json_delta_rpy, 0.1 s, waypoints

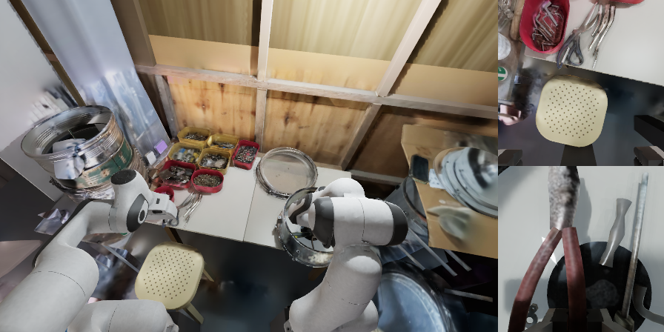R 419 -395 61, -1 -1 -100, -97 -23 1, 12. L 329 300 301, 0 0 -100, 0 -100 0, 78. Camera -74 -35 1114, 64 -4 -77, -3 -100 3

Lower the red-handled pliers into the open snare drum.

{"right": {"position": {"x": 2.0, "y": 0.1, "z": -11.5}, "rotation": {"roll": 0.2, "pitch": -0.5, "yaw": -0.1}, "grip": 0.00}}
